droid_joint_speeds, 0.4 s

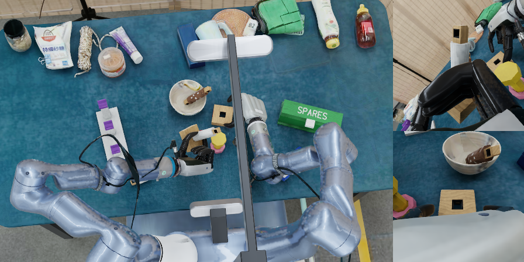R joints 59 -103 13 -84 -17 71 -15, 453 -81 36, 18 74 -64, 97 -23 0, 77, tips -10 79 132, -22 142 146, -25 79 89, -39 79 74, -58 82 68. L joints -43 -76 -27 -113 8 3 -125, 345 20 155, 96 -21 -16, -26 -65 -71, 23, tips 3 97 119, 24 117 143, 24 77 86, 39 75 74, 56 75 66. Camera -133 70 1474, 35 -3 -94, -8 -100 0

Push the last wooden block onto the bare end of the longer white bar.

[0.02, -0.13, 0.00, 0.20, -0.02, -0.06, 0.03, 0.18, 0.000, 0.000, 0.000, 0.000, 0.000, 0.000, 0.000, 0.000, 0.000, 0.000, 0.000, 0.000, 0.000, 0.000, 0.000, 0.00, 0.00, 0.00, 0.00, 0.00, 0.00, 0.00, 1.00, 0.000, 0.000, 0.000, 0.000, 0.000, 0.000, 0.000, 0.000, 0.000, 0.000, 0.000, 0.000, 0.000, 0.000, 0.000]
